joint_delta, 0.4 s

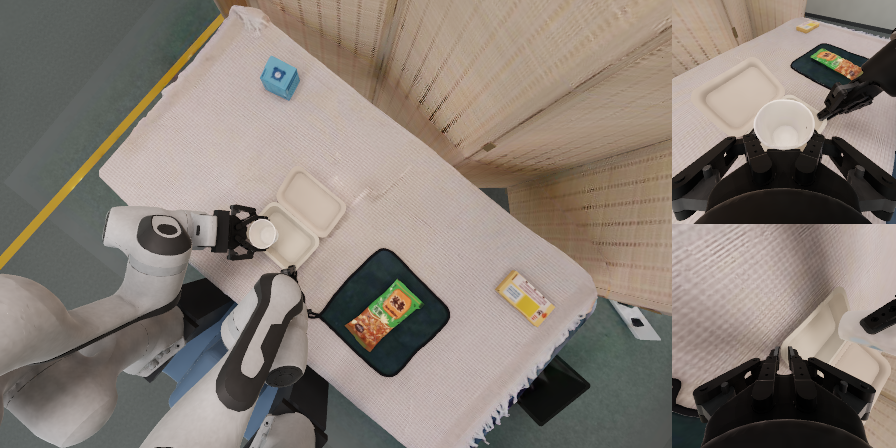R joints 60 19 -15 -139 138 170 84, 368 48 46, 31 38 -87, 55 68 49, 13. L joints -1 -2 -1 -159 -104 145 103, 411 171 114, 43 -56 -71, -80 -61 0, 63. Camera 526 10 877, 4 4 -100, 64 -77 -1

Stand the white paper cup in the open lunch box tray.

R508498496493517490486487 L499504499498490500509501
